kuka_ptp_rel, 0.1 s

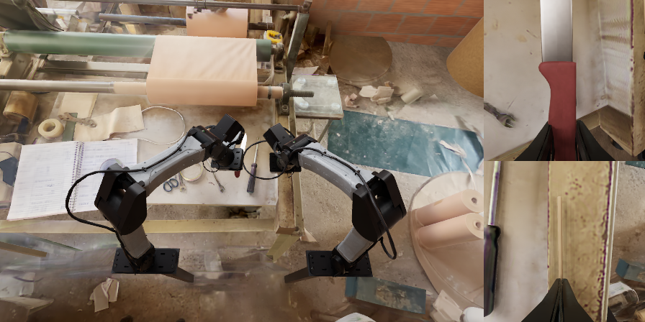R joints 36 100 73 -51 11 33, 314 -134 92, 28 -3 -96, 1 -100 3, 2. L joints -40 103 83 -49 13 -33, 292 25 131, 12 -40 -91, -19 -91 37, 20. Camera -102 19 927, 46 -1 -89, 1 -100 2

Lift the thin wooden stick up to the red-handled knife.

R: PTP_REL {A1 -0.04, A2 0.03, A3 -0.70, A4 0.88, A5 -0.04, A6 -0.05}
R: GRIP(0.0)
L: PTP_REL {A1 -1.09, A2 0.45, A3 0.80, A4 -0.92, A5 -1.67, A6 -1.05}
L: GRIP(0.0)
